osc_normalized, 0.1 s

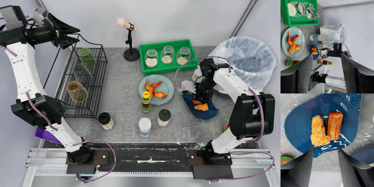R 288 -301 95, 1 11 -99, 100 -10 0, 44. L 422 301 419, 67 -68 -30, 1 -39 92, 48. Camera -115 15 860, 50 3 -87, 1 -100 -3

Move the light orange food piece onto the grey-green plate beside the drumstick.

[-0.001, 0.000, -0.018, -0.002, 0.002, 0.007, 0.02, 0.000, 0.000, 0.000, 0.000, 0.000, 0.000, -0.10]
